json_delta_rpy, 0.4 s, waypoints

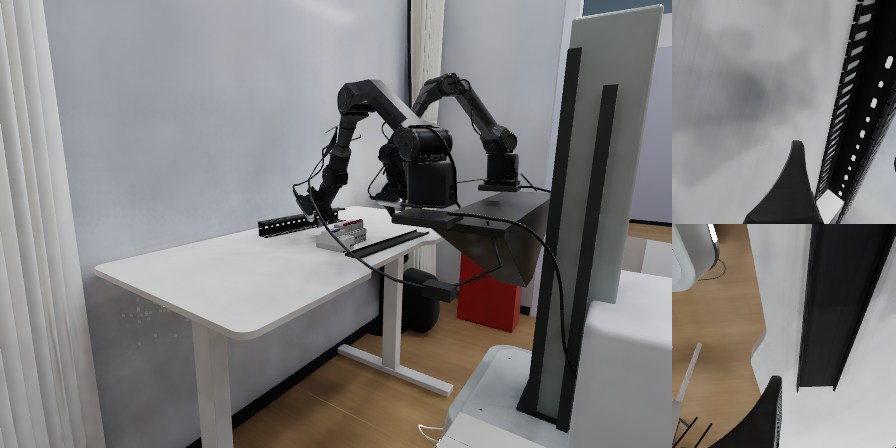R 216 -71 82, -4 -41 -91, 100 -10 0, 89. L 497 43 61, 64 -33 -70, 72 -8 69, 60. Camera -316 1052 314, 57 -79 -21, -81 -58 0

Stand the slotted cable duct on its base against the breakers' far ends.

{"right": {"position": {"x": -0.2, "y": 0.0, "z": 0.0}, "grip": 0.91}, "left": {"position": {"x": 32.7, "y": -18.0, "z": 12.5}, "rotation": {"roll": -3.2, "pitch": -12.8, "yaw": -3.0}, "grip": 0.63}}
